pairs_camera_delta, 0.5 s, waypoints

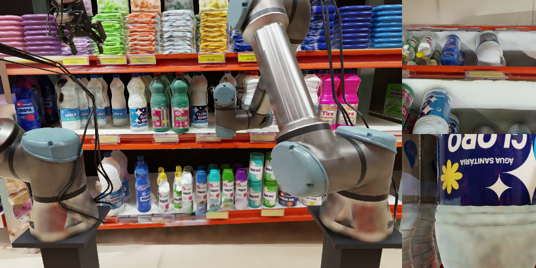R 120 -202 1170, 13 -23 96, -99 -2 13, 66. L -391 -280 910, 4 72 69, -100 3 3, 87. Camera 270, -2 -97 -24

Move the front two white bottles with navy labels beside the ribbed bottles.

R: position x=+7 y=-13 z=+64 rotation rx=-1.1 ry=-0.1 rz=+0.3 grip=-39
